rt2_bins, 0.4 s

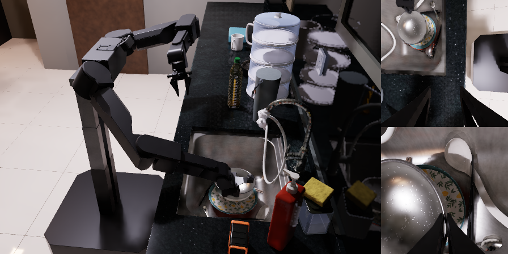R 603 -327 -112, 42 22 -88, 5 -97 -22, 6. L 341 -33 196, 19 -34 -92, -98 0 -21, 40. Camera 520 -1363 932, -9 82 -56, 99 11 0

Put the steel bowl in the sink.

0 131 127 113 128 126 128 255 128 128 128 128 128 128 153
